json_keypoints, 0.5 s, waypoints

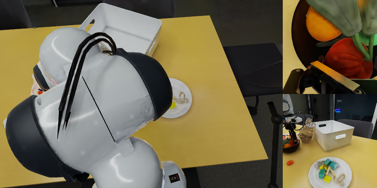R 471 164 61, -1 2 -100, 47 88 1, 87. Camera -7 -8 820, 47 -9 -88, -19 -98 0
{"arm": {"points": [472.7, 161.0, 180.8, 445.9, 116.2, 60.2, 496.4, 210.9, 61.5]}}

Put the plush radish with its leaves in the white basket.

{"arm": {"points": [468.7, 158.1, 175.9, 453.1, 128.0, 55.9, 484.0, 188.0, 55.9]}}
